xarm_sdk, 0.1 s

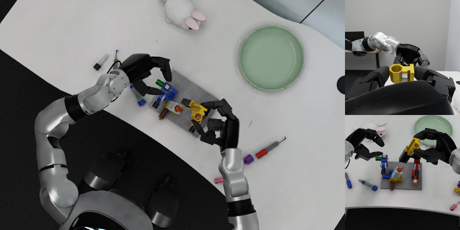R 351 -41 256, 0 100 8, 100 0 -2, 38, tips -11 51 135, -12 98 133, -47 33 64. L 375 78 207, -8 -85 -53, 100 -7 -4, 28, tips 6 63 125, 8 99 131, 44 39 55. Camera 242 -26 1392, 6 4 -100, 50 -87 0
right.set_servo_cartesian([351.1, -40.8, 256.4, -11.8, -85.0, -78.1])
right.set_gripper_position(339)
right.move_thumb(-11.1, 50.6, 135.4)
right.move_index(-12.4, 97.5, 132.8)
right.move_middle(-46.7, 32.7, 64.2)
left.set_servo_cartesian([374.8, 77.6, 206.7, -176.1, 58.1, 89.1])
left.set_gripper_position(249)
left.move_thumb(5.7, 62.9, 124.6)
left.move_index(7.9, 99.1, 131.3)
left.move_middle(44.0, 38.6, 54.9)

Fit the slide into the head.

right.set_servo_cartesian([350.4, -40.9, 269.5, 3.6, -83.6, -92.9])
right.set_gripper_position(0)
right.move_thumb(-11.0, 50.9, 135.3)
right.move_index(-12.5, 97.6, 132.8)
left.set_servo_cartesian([374.9, 77.8, 206.6, -176.1, 58.1, 89.1])
left.set_gripper_position(299)
left.move_thumb(5.4, 63.8, 124.4)
left.move_index(7.8, 98.8, 131.2)
